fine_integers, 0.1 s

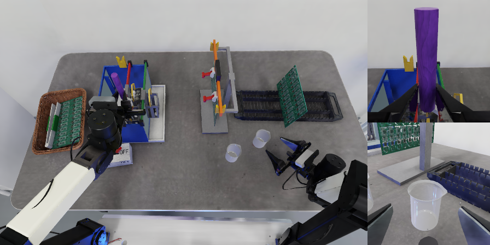R 334 -303 76, 74 65 -18, 66 -75 1, 74. L 401 227 285, 98 3 -20, 3 -100 0, 18. Camera -7 5 870, 47 4 -88, 4 -100 -2
33357,-30308,7621,-19811,-7570,-16595,7397,40092,22697,28548,-24186,-363,-19755,1785

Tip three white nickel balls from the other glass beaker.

33346,-30287,7610,-19815,-7564,-16590,7442,40095,22592,26859,-24073,-387,-19820,26
